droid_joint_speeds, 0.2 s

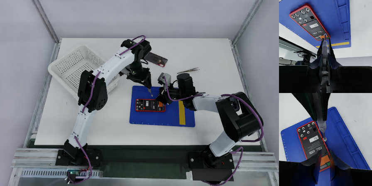R joints 25 95 38 20 -33 -16, 311 -69 52, 37 78 -51, 87 -48 -11, 23. L joints -35 131 125 -83 14 -101, 335 -13 120, -14 -21 -97, 92 -40 -4, 14. Camera -157 15 946, 48 1 -88, 2 -100 -1

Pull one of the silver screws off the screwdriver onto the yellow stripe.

[0.05, 0.00, -0.01, 0.08, 0.00, -0.11, 0.74, 0.00, -0.03, -0.05, 0.03, 0.01, 0.01, 1.00]
